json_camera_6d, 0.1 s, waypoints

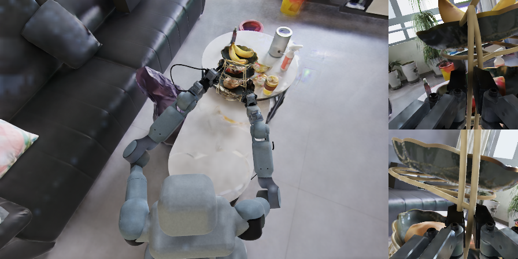R 286 -269 1247, -22 -93 29, 94 -29 -20, 8. L 159 -340 1146, 67 -69 25, 73 68 -9, 8. Camera 1213, -2 -48 -87
{"right": {"position": [0.286, -0.269, 1.247], "rotation": [-0.268, -0.224, -0.937, 0.937, -0.287, -0.199], "gripper": 0.008}, "left": {"position": [0.159, -0.340, 1.146], "rotation": [0.108, -0.247, -0.963, 0.730, 0.677, -0.092], "gripper": 0.008}}

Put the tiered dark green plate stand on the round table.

{"right": {"position": [0.295, -0.299, 1.265], "rotation": [-0.257, -0.246, -0.934, 0.941, -0.284, -0.184], "gripper": 0.000}, "left": {"position": [0.165, -0.366, 1.166], "rotation": [0.125, -0.266, -0.956, 0.728, 0.679, -0.093], "gripper": 0.000}}
